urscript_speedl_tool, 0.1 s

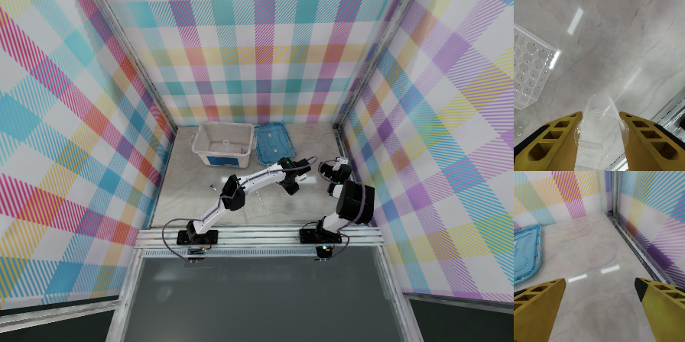R 412 877 542, 15 45 88, 97 13 -22, 93. L 155 873 408, 15 98 10, 57 0 -82, 44. Camera 963, -1 86 51, 100 2 0

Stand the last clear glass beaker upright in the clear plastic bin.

speedl(in_tool([0.000, 0.000, 0.000, 0.00, 0.00, 0.00]), a=5) # right
rq_move(0) # right
speedl(in_tool([-0.016, -0.205, -0.155, 0.08, 0.06, -0.38]), a=5) # left
rq_move(147) # left
